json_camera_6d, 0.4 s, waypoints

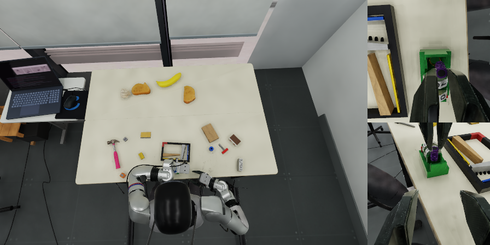R 48 297 1007, -88 -19 44, 36 -87 33, 45. L -41 266 1015, 18 36 91, -9 93 -35, 12. Camera 1104, 0 -35 -94
{"right": {"position": [0.048, 0.297, 1.007], "rotation": [-0.319, -0.449, -0.834, 0.360, -0.872, 0.332], "gripper": 0.045}, "left": {"position": [-0.041, 0.266, 1.015], "rotation": [0.979, 0.021, -0.205, -0.093, 0.932, -0.349], "gripper": 0.012}}

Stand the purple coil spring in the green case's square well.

{"right": {"position": [0.048, 0.297, 1.007], "rotation": [-0.320, -0.449, -0.834, 0.359, -0.872, 0.331], "gripper": 0.045}, "left": {"position": [-0.042, 0.267, 1.028], "rotation": [0.979, 0.021, -0.203, -0.091, 0.935, -0.342], "gripper": 0.000}}
